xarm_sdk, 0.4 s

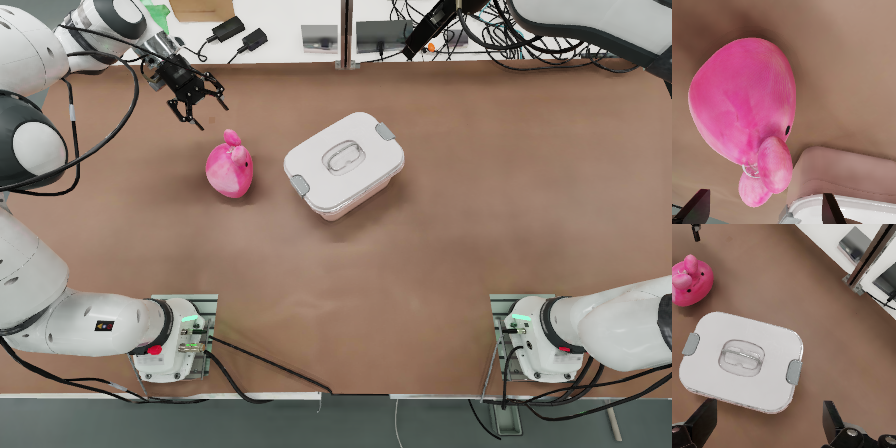R 491 -121 517, 25 27 -93, 75 -66 0, 84. L 549 386 230, -41 -45 -79, 74 -67 0, 84. Camera -6 35 932, 32 1 -95, 0 -100 -1
right.set_servo_cartesian([490.7, -121.4, 517.1, 179.8, -21.7, 48.4])
right.set_gripper_position(844)
left.set_servo_cartesian([549.2, 385.5, 230.1, -180.0, 37.8, 47.8])
left.set_gripper_position(850)

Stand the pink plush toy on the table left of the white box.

right.set_gripper_position(848)
left.set_servo_cartesian([566.4, 404.5, 267.5, -178.6, 36.1, 47.6])
